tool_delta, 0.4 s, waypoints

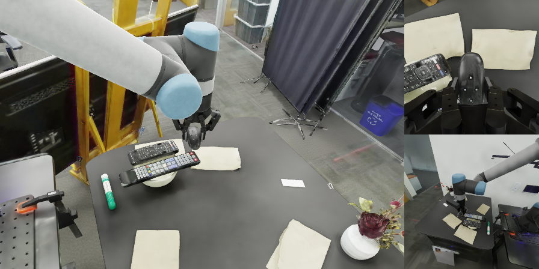R 14 473 535, -1 100 0, 100 1 8, 36. Camera 613, 5 66 75, 100 -8 0

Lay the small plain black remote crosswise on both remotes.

R468402510500500454464
